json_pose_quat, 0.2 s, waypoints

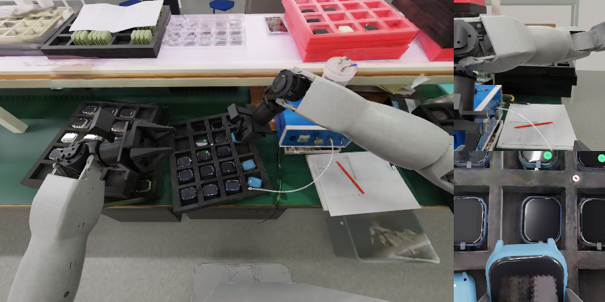R 527 17 119, -8 52 -85, 97 24 6, 37. L 398 191 275, 11 -98 18, -99 -11 0, 54. Base. Head 0 58. Camera 164 61 596, 54 1 -84, 0 -100 -1
{"right": {"position": [0.527, 0.017, 0.119], "rotation": [0.196, -0.588, -0.762, -0.188], "gripper": 0.037}, "left": {"position": [0.398, 0.191, 0.275], "rotation": [0.510, 0.479, -0.428, 0.572], "gripper": 0.054}, "base": [0.000, 0.000, 0.000], "head": [0.000, 1.008]}

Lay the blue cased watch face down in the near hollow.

{"right": {"position": [0.506, 0.015, 0.125], "rotation": [0.247, -0.580, -0.742, -0.228], "gripper": 0.032}, "left": {"rotation": [0.509, 0.479, -0.428, 0.573]}, "base": [0.000, 0.000, -0.001], "head": [0.000, 1.006]}
